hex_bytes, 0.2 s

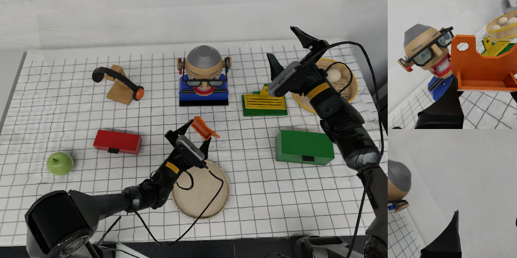R 197 463 441, -40 -5 91, 49 -86 17, 76. L -5 686 323, 51 14 85, 68 53 -50, 70. Camera 857, -3 90 44, 100 3 0

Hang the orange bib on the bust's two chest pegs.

6B986785A7C16F485340876D82689287675F7305A5
